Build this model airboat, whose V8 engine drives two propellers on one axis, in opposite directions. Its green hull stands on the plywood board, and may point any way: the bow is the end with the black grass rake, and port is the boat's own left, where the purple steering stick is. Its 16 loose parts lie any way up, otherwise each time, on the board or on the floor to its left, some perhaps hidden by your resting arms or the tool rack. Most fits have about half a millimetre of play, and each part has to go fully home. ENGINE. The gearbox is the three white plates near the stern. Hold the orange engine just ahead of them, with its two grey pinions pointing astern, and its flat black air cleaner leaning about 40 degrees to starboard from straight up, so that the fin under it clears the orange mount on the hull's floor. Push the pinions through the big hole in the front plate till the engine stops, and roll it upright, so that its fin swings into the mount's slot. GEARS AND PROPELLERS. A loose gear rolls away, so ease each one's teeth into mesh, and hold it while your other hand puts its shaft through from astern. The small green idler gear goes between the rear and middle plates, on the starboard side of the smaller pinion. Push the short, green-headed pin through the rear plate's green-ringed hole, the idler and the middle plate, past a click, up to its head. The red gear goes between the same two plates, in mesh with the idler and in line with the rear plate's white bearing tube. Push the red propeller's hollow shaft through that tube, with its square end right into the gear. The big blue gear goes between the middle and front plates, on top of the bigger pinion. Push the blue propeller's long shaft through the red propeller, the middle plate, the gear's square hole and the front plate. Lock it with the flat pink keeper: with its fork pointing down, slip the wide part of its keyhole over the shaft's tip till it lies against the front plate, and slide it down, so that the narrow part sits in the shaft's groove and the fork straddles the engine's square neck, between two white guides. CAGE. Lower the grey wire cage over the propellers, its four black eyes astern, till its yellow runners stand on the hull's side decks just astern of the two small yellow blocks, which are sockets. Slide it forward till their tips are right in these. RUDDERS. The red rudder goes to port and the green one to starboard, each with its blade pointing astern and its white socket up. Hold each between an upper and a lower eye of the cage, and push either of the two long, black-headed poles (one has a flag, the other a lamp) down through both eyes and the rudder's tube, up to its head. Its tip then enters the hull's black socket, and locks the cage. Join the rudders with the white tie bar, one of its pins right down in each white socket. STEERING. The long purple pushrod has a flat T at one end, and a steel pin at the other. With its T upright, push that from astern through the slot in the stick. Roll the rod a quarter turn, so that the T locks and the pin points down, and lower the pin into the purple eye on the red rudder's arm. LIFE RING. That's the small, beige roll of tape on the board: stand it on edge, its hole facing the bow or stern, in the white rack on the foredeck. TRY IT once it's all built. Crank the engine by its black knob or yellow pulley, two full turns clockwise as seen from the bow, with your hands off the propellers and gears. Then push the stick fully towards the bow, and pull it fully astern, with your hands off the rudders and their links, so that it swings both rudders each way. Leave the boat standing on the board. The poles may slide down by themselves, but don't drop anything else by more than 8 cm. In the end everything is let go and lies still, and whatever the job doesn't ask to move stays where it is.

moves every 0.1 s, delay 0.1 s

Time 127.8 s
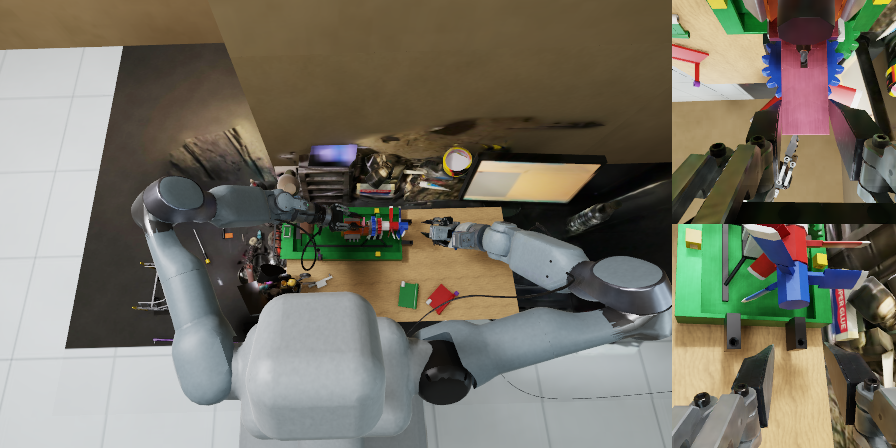C573 R566791335451579536502460592033e623656263 L517789341586552500500499600029e404677314

L504500500
L504500501
L505501501e497507499
L505500500e496508499
L504500501
